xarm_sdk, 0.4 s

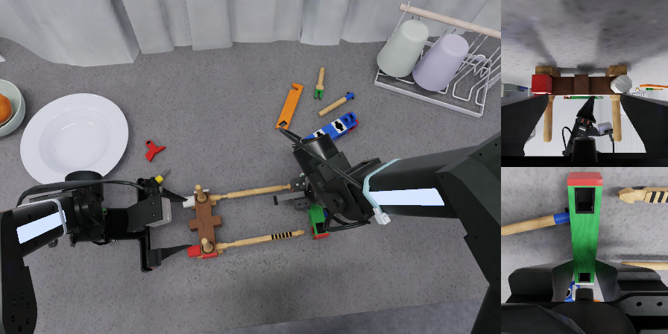R 352 -184 44, 34 -4 -94, 12 99 0, 26. L 361 75 46, -10 -86 -50, 99 -13 1, 88. Camera 157 6 756, 36 -11 -92, -29 -96 1
right.set_servo_cartesian([351.9, -184.4, 44.2, 179.7, 19.9, 173.3])
right.set_gripper_position(246)
left.set_servo_cartesian([361.0, 75.0, 45.7, 178.8, 60.0, 81.7])
left.set_gripper_position(839)

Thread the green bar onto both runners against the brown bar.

right.set_servo_cartesian([351.8, -178.9, 43.2, 179.7, 19.9, 173.2])
right.set_gripper_position(0)
left.set_servo_cartesian([360.5, 74.8, 45.2, 179.6, 60.2, 82.5])
left.set_gripper_position(850)
